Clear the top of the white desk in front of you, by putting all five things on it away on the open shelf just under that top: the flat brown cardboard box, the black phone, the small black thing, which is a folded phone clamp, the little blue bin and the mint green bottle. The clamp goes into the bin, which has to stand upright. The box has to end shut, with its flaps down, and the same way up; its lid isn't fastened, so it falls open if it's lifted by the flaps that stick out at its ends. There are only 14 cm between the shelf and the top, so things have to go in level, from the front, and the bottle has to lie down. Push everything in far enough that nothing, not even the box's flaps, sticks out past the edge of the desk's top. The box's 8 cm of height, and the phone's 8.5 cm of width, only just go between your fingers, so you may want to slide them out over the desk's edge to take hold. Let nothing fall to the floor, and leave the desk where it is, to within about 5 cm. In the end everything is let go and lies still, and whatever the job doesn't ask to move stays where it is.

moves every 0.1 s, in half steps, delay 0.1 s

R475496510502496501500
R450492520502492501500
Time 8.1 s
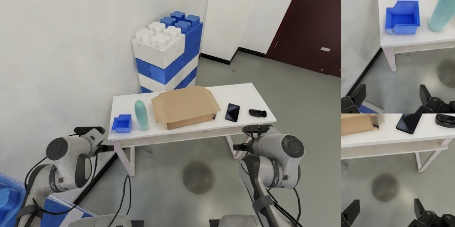C550 R591694356500589546600499503088e578645207 L409693354499589546600500502088e430645205

R425486532504488501500
R409482539505488504500
R403480544505488504500
R430482534503492503500
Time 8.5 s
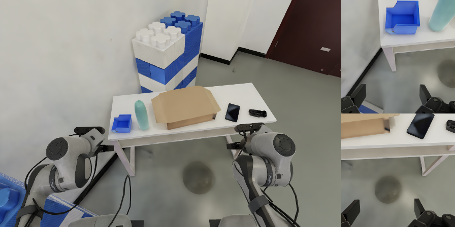C550 R581693359497588547600499509088e580644208 L409693354499589546600500502088e430645205

R431480537503492503500
R428478540502492505500
R415474546504490506500
R433478537502492505500
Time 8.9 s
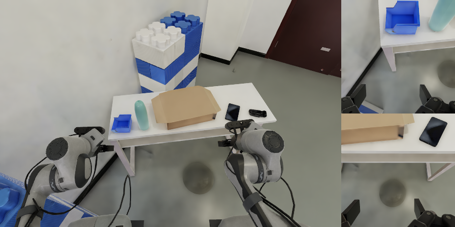C550 R570691363494587549599499515088e583641211 L409693354499589546600500502088e430645205

R429478538503492503500
R424478540503490503500
R412476545505488504500
R431480537502492505500
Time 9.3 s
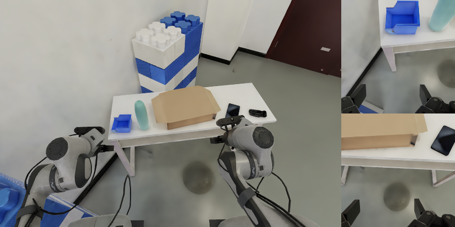C550 R560689368490586550598499520088e585637216 L409693354499589546600500502088e430645205

R428480540502492505500
R423478542502492505500
R411476546502490505500
R429480538503492503500
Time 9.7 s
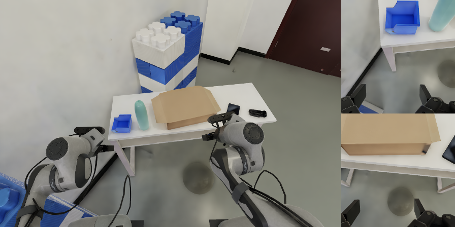C550 R550687372486585551597500526088e586633221 L409693354499589546600500502088e430645205

R426480539503490503500
R421478542502490505500
R410476544502488505500
R427480537502492505500
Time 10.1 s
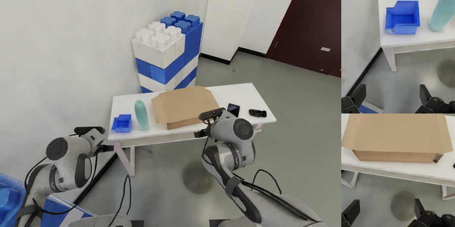C550 R540686376483584552595500531088e586629227 L409693354499589546600500502088e430645205

R424480540502492505500
R421480542502490505500
R409476546502488505500
R427480537502492505500
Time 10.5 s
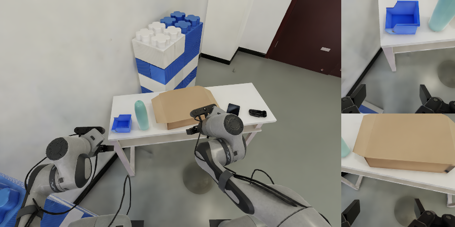C550 R529684380479583552593500536088e585625234 L409693354499589546600500502088e430645205

R424480540502490505500
R419478543502490505500
R407476545505488504500
R424480539503490503500
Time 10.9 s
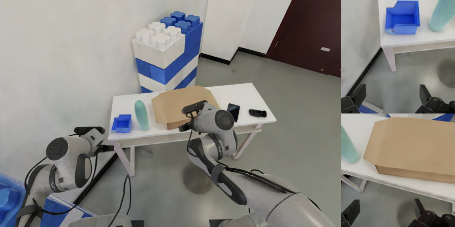C550 R519682384476582552591501541088e583622241 L409693354499589546600500502088e430645205

R422480540502490505500
R419480543502490505500
R408474548504488506500
R426480539502490505500
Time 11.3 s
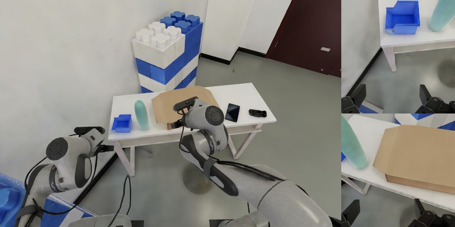C550 R508680388472580553589500546088e580620248 L409693354499589546600500502088e430645205

R422480540502490505500
R419478543503488503500
R406474547505486504500
R424478539503488503500
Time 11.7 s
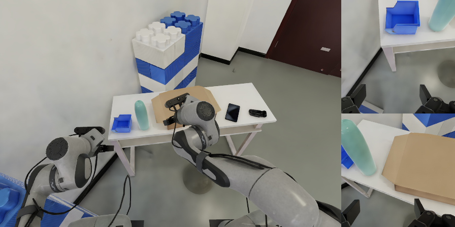C550 R498678392469579552586501550088e578619256 L409693354499589546600500502088e430645205

R423480542503488503500
R420480545506488502500
R408476549506484502500
R427480542506488500500
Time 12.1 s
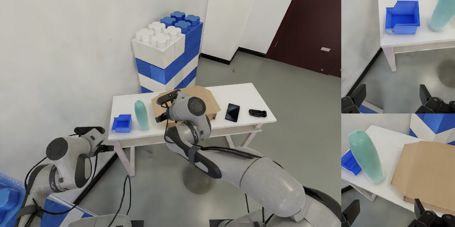C550 R487676396465578551584502554088e574618263 L409693354499589546600500502088e430645205

R424480545506486500500
R421478548506486500500
R415476548508484501500
R427478542506488500500
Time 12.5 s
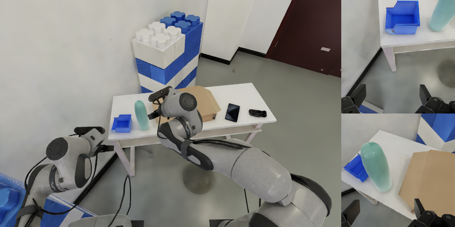C550 R477675400461577550581502559088e571618271 L409693354499589546600500502088e430645205

R434480540506488500500
R444482537506490500500
R449480535506490500500
R454482532506490500500
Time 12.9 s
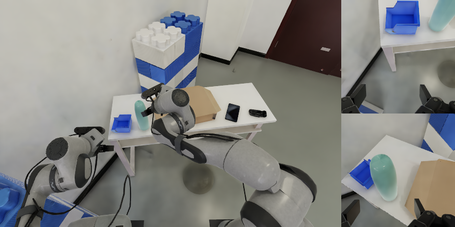C550 R468673404458576550578502563088e568619278 L409693354499589546600500502088e430645205

R460482528504492499500
R465484526504492499500
R470486523504494499500
R474486520505494498500
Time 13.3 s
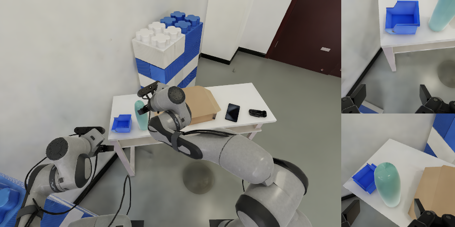C550 R463672406456575549576502565088e566620282 L409693354499589546600500502088e430645205

R474488518505494498500
R474486518504494499500
R479488516
R486490514
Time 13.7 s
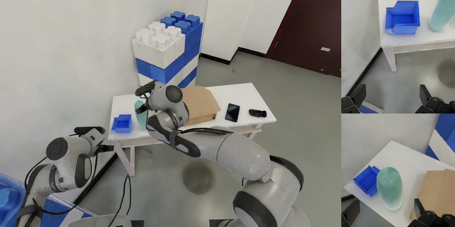C550 R460672408455575549575502566088e564620284 L409693354499589546600500502088e430645205

R490490511
R492490510
R493490508
R493490508
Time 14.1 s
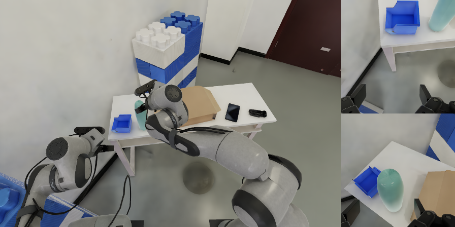C550 R459672408455575549575502566088e564621285 L409693354499589546600500502088e430645205

R495492509
R495494507
R499498504
hold
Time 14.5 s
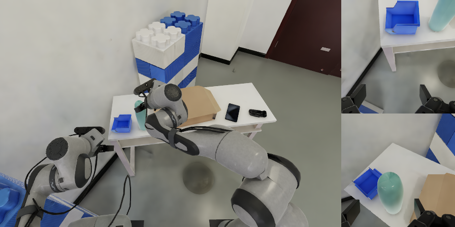C550 R459671409455574550574501567088e564621286 L409693354499589546600500502088e430645205

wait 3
R491516507
R481532518
R470548530
R462556540
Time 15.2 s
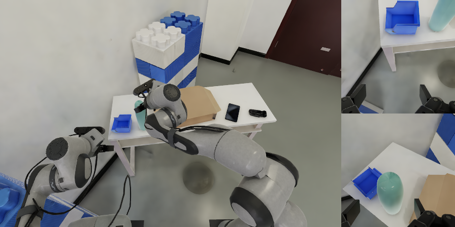C550 R458673410455575549573499568088e563622288 L409693354499589546600500502088e430645205

R459556543
R460548541
R466536535
R471526528
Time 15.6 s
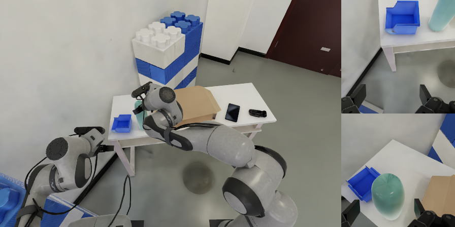C550 R453682415455575549573499569088e560624295 L409693354499589546600500502088e430645205

R477518523
R481514518
R483512517
R486510514
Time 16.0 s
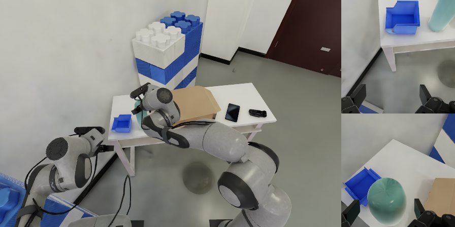C550 R450686418455575548573499569088e558627299 L409693354499589546600500502088e430645205

R486510514
R488510515
R488510515
R491506512
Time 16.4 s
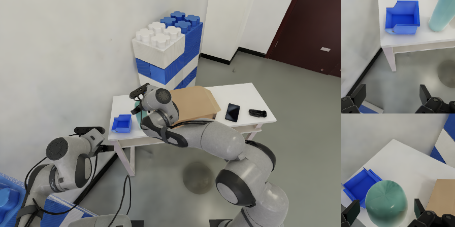C550 R449687419455575548573499569088e557628301 L409693354499589546600500502088e430645205

R492502510
R495498507
R496496505
R497496503
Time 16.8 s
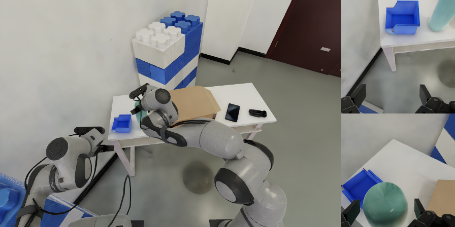C550 R448688420455575548573499569088e556628302 L409693354499589546600500502088e430645205

R497498503
hold
hold
hold
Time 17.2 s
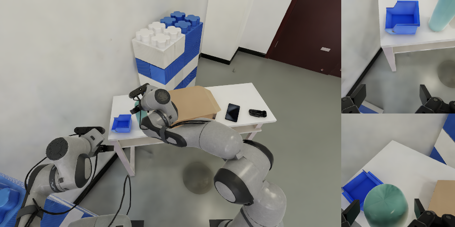C550 R448688421455574549574500568088e556628302 L409693354499589546600500502088e430645205

hold
hold
hold
hold
R501500498499500497460
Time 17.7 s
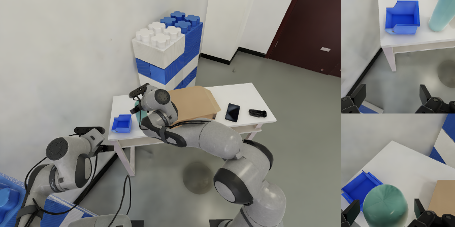C550 R448688421455574550574500567088e556629302 L409693354499589546600500502088e430645205

R501500498499500497460
R501500498499500497460
R503500499498500499460
R503500499498500499460
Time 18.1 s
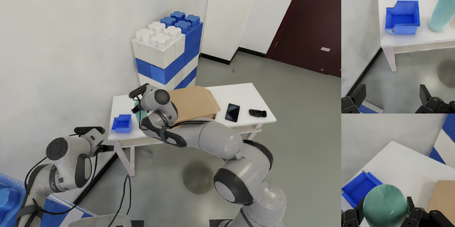C550 R448688421455574550574500567067e555629302 L409693354499589546600500502088e430645205

R503500499498500499460
R503500499498500499460
R503500499498500499460
hold
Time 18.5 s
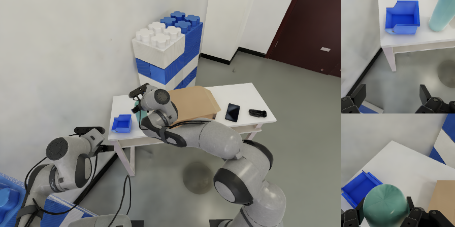C550 R448688421455574550574500567066e555629302 L409693354499589546600500502088e430645205

hold
hold
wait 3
R505468493
R511436487
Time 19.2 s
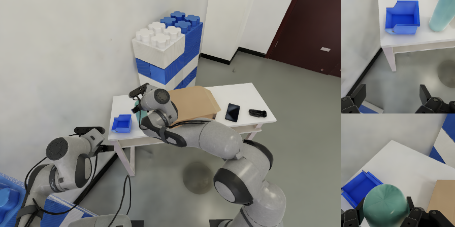C550 R448688421455575549574500567066e556628302 L409693354499589546600500502088e430645205

R518402481
R522378474
R526366469
R525366466
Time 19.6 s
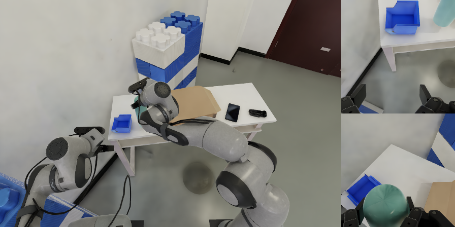C550 R450676420456575549575501566066e557627299 L409693354499589546600500502088e430645205

R518408475
R510450484
R505484493
R501502498
